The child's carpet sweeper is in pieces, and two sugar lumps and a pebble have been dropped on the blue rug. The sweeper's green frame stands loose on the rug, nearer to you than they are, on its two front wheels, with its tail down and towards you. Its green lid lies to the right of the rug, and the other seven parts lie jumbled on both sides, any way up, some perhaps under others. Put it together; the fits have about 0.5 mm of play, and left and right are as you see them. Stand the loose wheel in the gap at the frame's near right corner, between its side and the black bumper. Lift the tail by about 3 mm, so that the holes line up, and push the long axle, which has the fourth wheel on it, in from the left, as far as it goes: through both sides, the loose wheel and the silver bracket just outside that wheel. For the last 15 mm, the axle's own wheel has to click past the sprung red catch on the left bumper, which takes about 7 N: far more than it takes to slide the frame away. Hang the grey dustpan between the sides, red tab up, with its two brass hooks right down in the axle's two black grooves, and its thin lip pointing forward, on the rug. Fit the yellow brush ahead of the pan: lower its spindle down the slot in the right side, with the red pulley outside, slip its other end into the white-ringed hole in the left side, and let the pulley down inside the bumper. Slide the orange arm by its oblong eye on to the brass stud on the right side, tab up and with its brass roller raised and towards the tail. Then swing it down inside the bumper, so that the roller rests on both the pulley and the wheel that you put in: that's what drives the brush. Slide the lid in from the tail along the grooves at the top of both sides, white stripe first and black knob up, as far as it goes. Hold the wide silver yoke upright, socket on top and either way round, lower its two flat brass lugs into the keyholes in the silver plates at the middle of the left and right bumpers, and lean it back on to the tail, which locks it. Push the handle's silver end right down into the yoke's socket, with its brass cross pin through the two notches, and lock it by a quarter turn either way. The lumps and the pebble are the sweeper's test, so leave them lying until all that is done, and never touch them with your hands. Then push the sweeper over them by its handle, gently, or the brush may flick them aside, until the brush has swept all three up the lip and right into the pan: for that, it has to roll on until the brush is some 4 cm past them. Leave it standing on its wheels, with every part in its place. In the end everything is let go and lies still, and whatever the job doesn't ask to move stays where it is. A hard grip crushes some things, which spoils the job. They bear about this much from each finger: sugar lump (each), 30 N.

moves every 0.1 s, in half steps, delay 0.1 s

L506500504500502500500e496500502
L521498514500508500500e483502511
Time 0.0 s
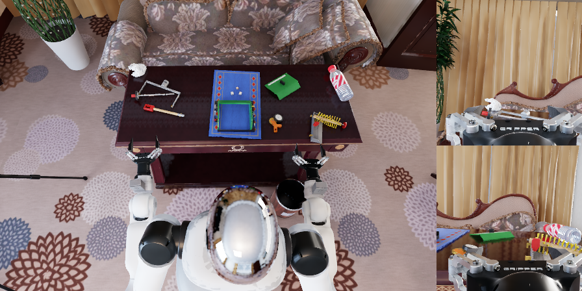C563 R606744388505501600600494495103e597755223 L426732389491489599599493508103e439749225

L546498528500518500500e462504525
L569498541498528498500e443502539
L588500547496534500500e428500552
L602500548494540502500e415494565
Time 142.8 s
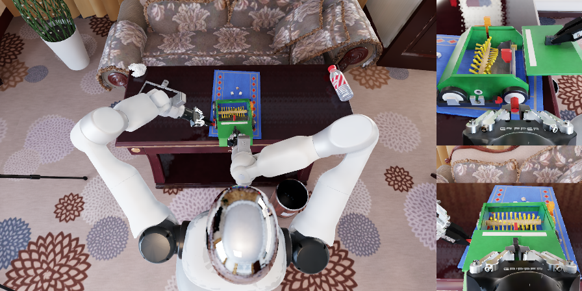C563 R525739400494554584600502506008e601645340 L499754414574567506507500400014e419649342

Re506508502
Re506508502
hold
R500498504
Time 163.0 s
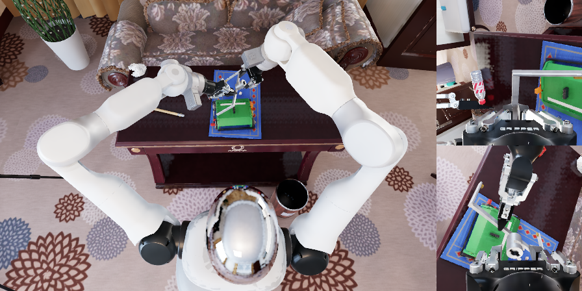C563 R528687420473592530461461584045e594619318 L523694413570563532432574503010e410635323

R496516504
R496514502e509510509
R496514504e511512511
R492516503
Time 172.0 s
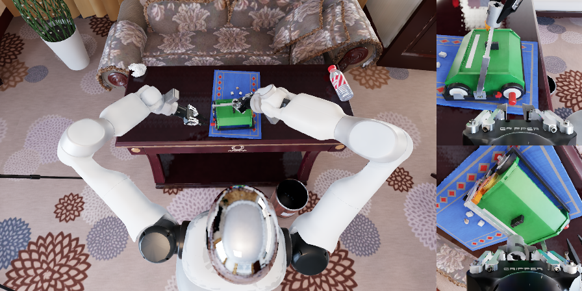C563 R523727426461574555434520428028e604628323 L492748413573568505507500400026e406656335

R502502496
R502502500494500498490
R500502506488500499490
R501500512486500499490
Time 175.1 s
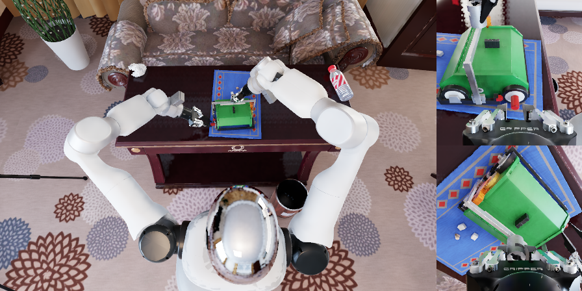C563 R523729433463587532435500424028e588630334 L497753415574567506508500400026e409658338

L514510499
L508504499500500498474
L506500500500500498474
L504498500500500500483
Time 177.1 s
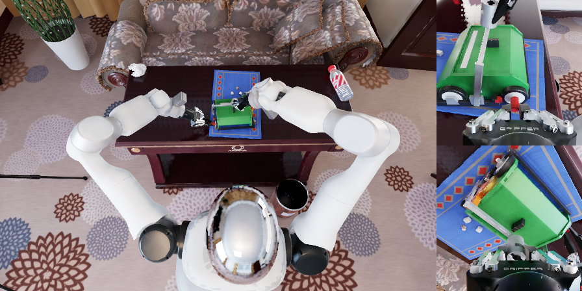C563 R523730429462577551434516426028e596626326 L499755415574567506509500400014e410658340

R498504480516500503500
R498504480516500501500
R500506478516500499500
R500508476516502495500
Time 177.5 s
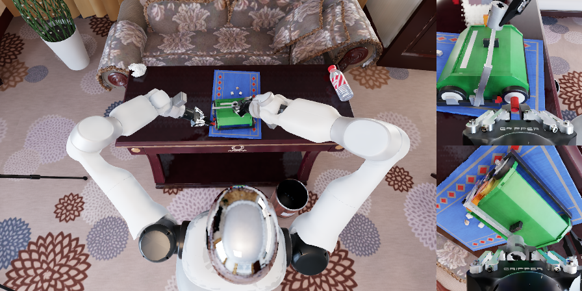C563 R524731426462570560434524429028e601627324 L499755415574567506509500400014e410658340

R502510472515504491500
R502514470515506489500
R501516468517508489500
R500516470517510489500
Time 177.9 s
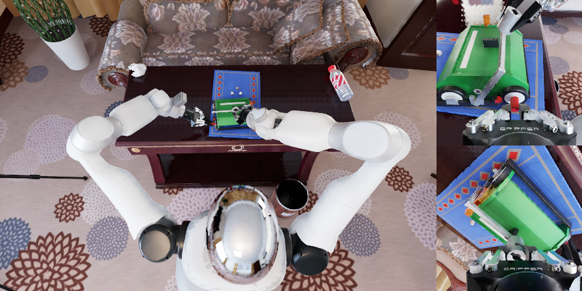C563 R524733421468566568433535434028e600625323 L499755415574567506508500400014e410658340

R500518470515510489500
R498518472517512491500e480512526
R498520474517512491500e483524536
R496522476513510493500
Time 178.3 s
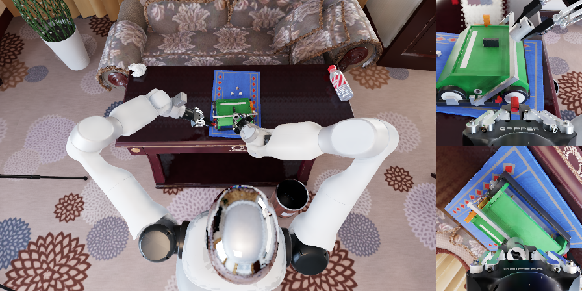C563 R526737415481558579432550447028e593626327 L499755415574567506508499400014e410658340

R495518482512508495500
R497516484510508497500e493532535
R495510490504504500500e518534527
R495508492504504502500
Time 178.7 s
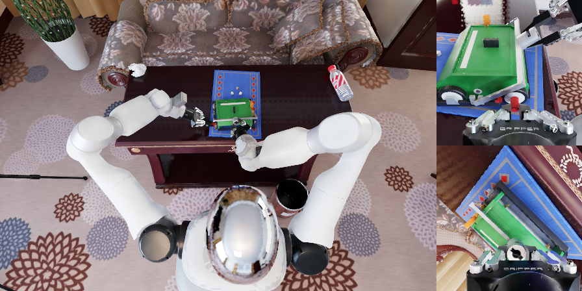C563 R526741413489552585431558456028e589631334 L500755415574567506508499400014e410658340

R495508492506506500500
R495512490506506498500e500536530
R495512490506506500500e511544531
R495510490504506502500
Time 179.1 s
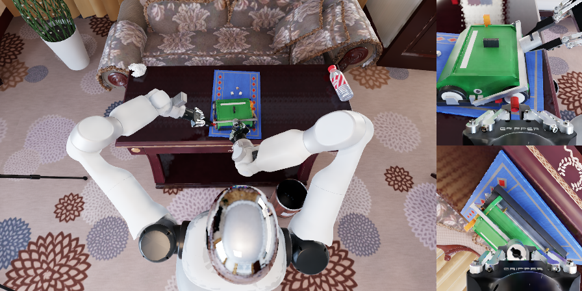C563 R526743411493548588431561461028e589636338 L500755415574567506508499400014e410658340

R496506494
R494502496e508510505
R496500498e510508503
R494500498
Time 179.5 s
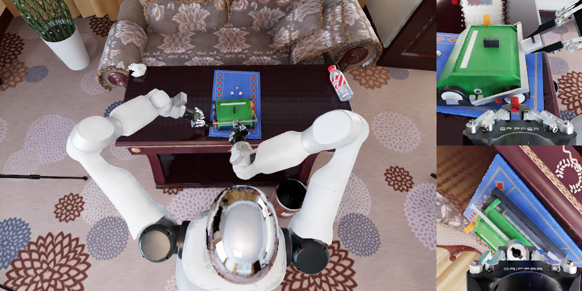C563 R526744411496546589430562464028e590640341 L500755415574567506508499400014e410658340

R496500498
R496500498
R496500498
R496500498
R496500498
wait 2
R498500500500498500515
R498500500500498500515
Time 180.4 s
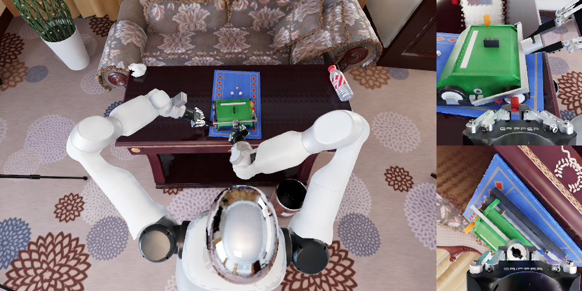C563 R526744411495547588430561464030e590640341 L500755415574567506508499400014e410658340

R500498500502500500511
R504494504
R502494506
R502494506
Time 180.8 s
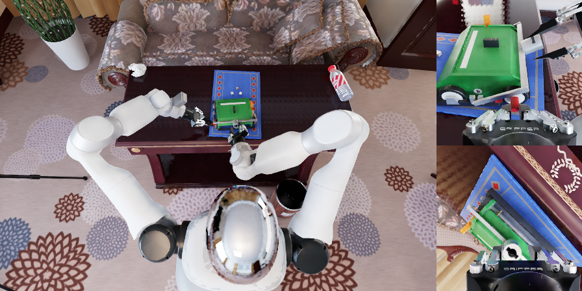C563 R525745410494547588430561463042e590640341 L499755415574567506508500400014e410658340

R502496504
R502496502
hold
hold
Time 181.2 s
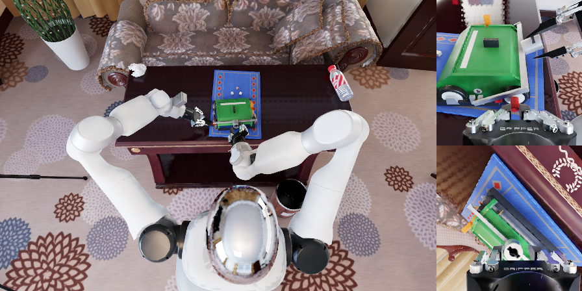C563 R526744410495547588430561463042e591640341 L499755415574567506508500400014e410658340

hold
R502488478 L500500500500500500514
R504476455 L500500500500500500513
R508462445494496504500 L500500500500500500511
R514452453493494509500e574470444
R533440481487492515500e617472410 L478480496
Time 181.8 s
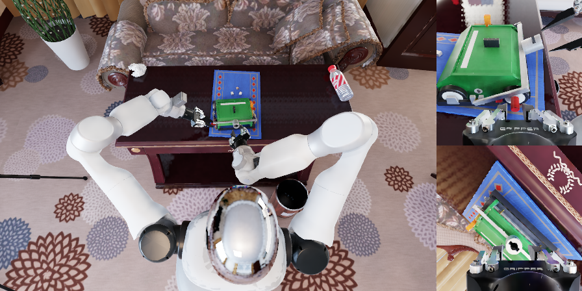C563 R526740403494548588430560462042e593637337 L499755415574567506508500400025e410658340

R540440503480490522500 L455460496
R554436524482492526500 L436462507501502510488
R552444526484492523500 L431476514500504520488
R540468519489498515500 L455484514501502516491
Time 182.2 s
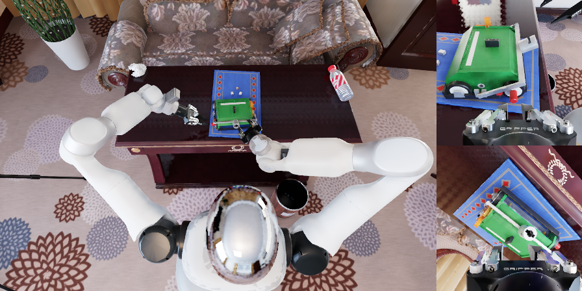C563 R533728402477557579426542448042e620634315 L490749414571570504506499400020e408655336

R538470521489496515500 L457494519502504520495
R541474517482490520500 L443506521501508532500
R559460531482494526500 L434500533501508538504
R557460530480492526500 L434496533501508538506
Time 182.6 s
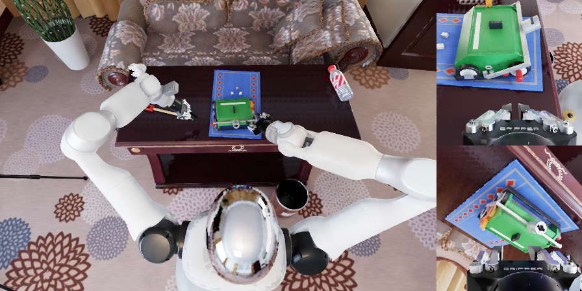C563 R540722405464562570425526439042e633640303 L480748418557582501501500400013e413650338

R538476521471524542500e522518474 L432500534501508538511
R521488516462558557500e509510491 L432500534501508538508
R504504500459562560500 L432500534501508536512
R498504498459560564500 L432498532503508536508
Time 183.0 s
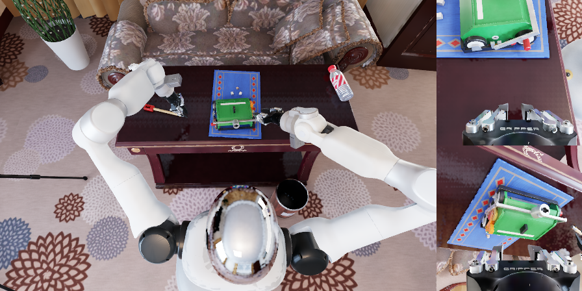C563 R546717409458564565411485458042e639645297 L467748424533594498494500400024e423645342

R500504498459562564500 L432500532503508538512e564480523
R500504496459562562500 L434502527501510538508e568484527
R498502496459560562500 L434498529501510538512
R498502496459560564500e506512502 L432498532501508538508
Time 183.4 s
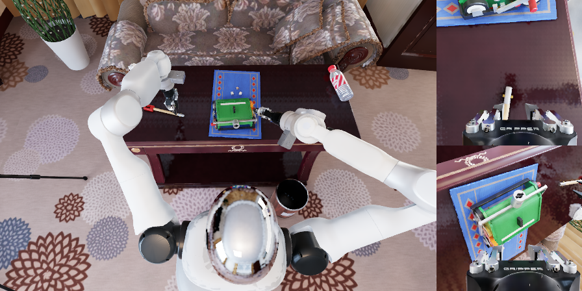C563 R546717409458564565422438511042e641648298 L454748430507600498487499401037e435642347

R498502498459562564500e506512502 L434502529499508538508
R500502498459562564500 L434502529499510536505
R498502498459560564500 L434500529501510536500
R498502498459560564500 L434500529501508538500
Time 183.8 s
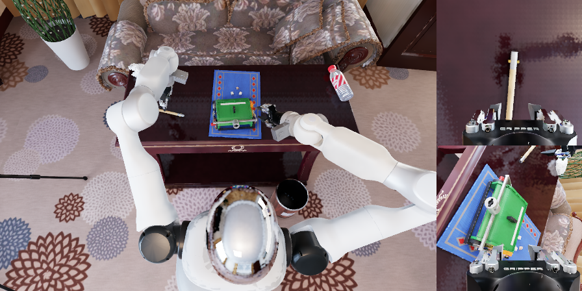C563 R546718408458564564474424559042e642652298 L440748435480598498481494402046e445643352

R498500500459562564500 L436500529501510538500
R498500500459562564500e504516506 L436500527501510536500
R519494509461534537500e494486500 L461500515500504522500
R543490517463506513500 L488502505500500506500
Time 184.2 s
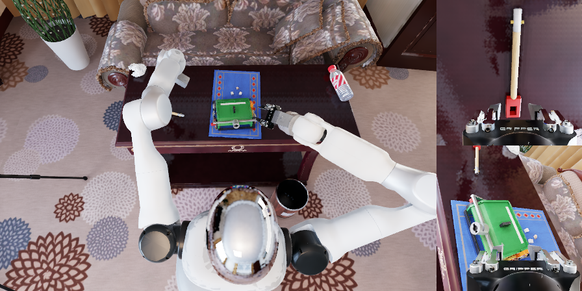C563 R546718408456566562533448579042e644656300 L428748440456590500477489403046e453647355

R561476535465500509500
R561480535465500509500
R557488536468500507500e462452529
R549498532472500506500e460454531 Le484506499
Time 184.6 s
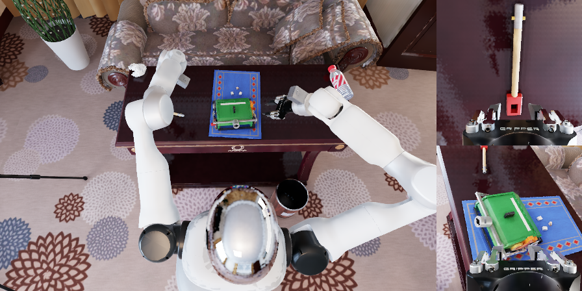C563 R554716410451576544535471589042e641652302 L427748441455589501477489403046e454648356

R546502524476502502500 Le484506499
R536504521482502503500
R525508516486500503500
R521512510488500503500
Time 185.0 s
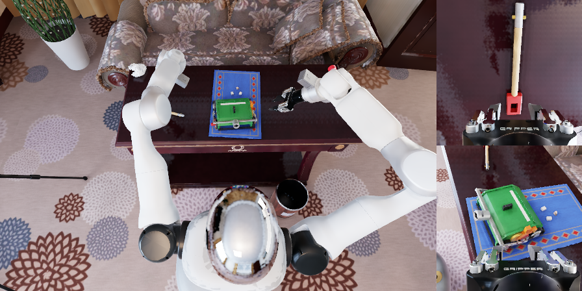C563 R562715415448580529534489593042e634645308 L427748441456590501478490403046e452648356

R517508509490502501500e479484518
R515508509490502501500e477482518
R517508509490500501500
R519506509490500503500
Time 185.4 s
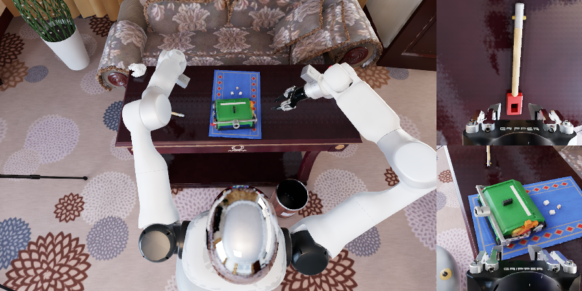C563 R564716416447582522534496594042e630643312 L427748441455589501477490403046e452648356

R512508505494500502500
R506504504
R502504500 Le490506501
Le490506501
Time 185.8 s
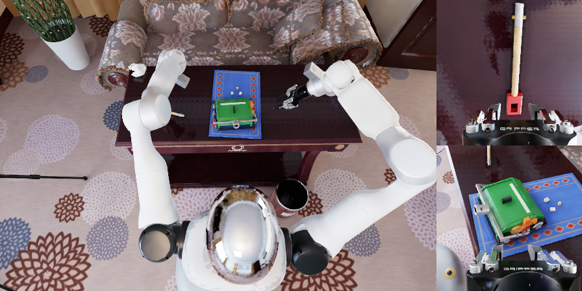C563 R566717417446582520534500594042e629643314 L427748441455589501477490403046e452648356

Re494494500
Re494494500
hold
hold
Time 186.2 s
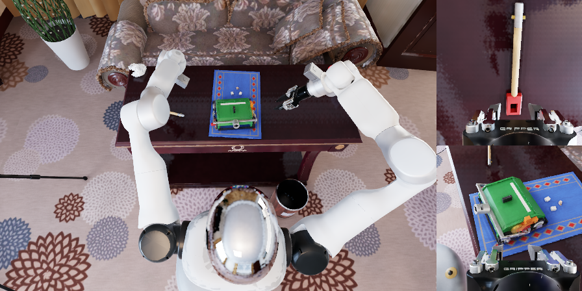C563 R566718417446582519534500594042e629643314 L427748441455590501477490403046e451649356

hold
hold
hold
hold
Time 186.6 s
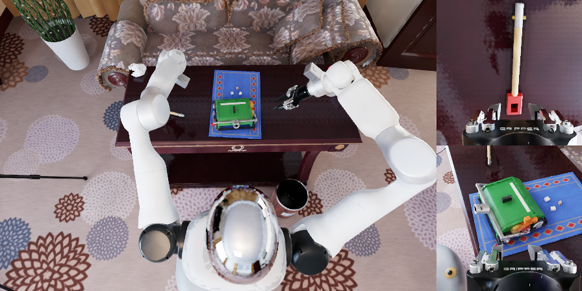C563 R566718417446582519534500594042e629643314 L427748441455589501477490403046e450648355

hold
L490518499512504505500
L482534497521506508500
L484536481515506507500
L487530487504504504500
L488522497e478514502
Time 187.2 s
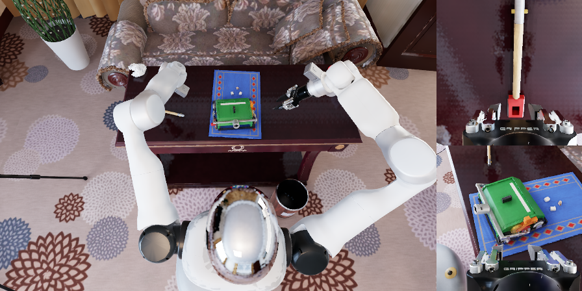C563 R566718417446582519534500594042e629643314 L424753441452587512474499403046e447645353

L486518505e476518504
L492516503
L496508504
L495508506
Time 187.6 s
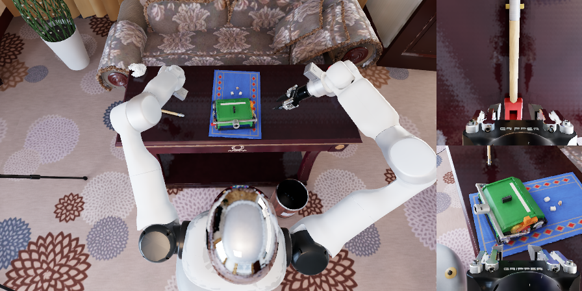C563 R566718417446582519534500594042e629643314 L422757440451587512474499403046e444648354

L493510507
L490510505
L492508505e482512499
L494504504502500500460e484508499
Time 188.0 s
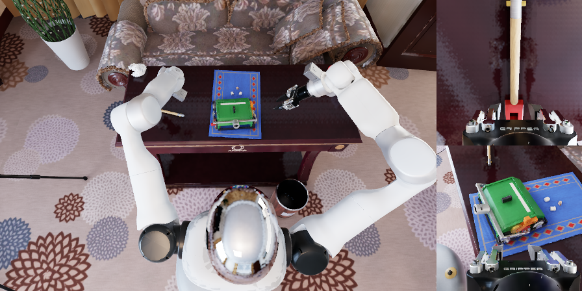C563 R566718417446582519534500594042e629643314 L421759441451586512474499404046e444649354

L500502502502498498460
L500500502502500500464
L500500502502500500471
L500500500500500500471
